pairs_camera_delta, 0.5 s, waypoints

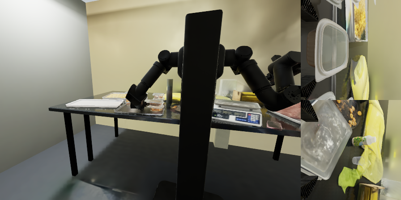R 820 -107 1008, -7 38 92, 100 2 7, 105. L -65 46 1530, 14 2 99, 99 4 -14, 105. Camera 391, 1 -98 -21

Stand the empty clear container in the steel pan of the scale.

L: position x=+4 y=-4 z=+28 rotation rx=+0.0 ry=+0.3 rz=+0.2 grip=-1
